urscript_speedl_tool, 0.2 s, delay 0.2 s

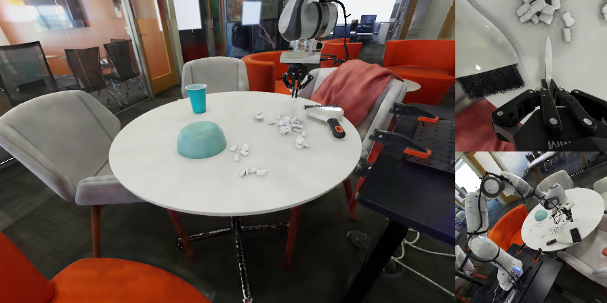R 273 277 864, 0 100 1, -92 0 39, 9. Camera 347, -3 54 84, 100 6 0

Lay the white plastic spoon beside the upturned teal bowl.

speedl(in_tool([0.080, 0.080, -0.001, 0.02, 0.00, -0.30]), a=5)
rq_move(255)
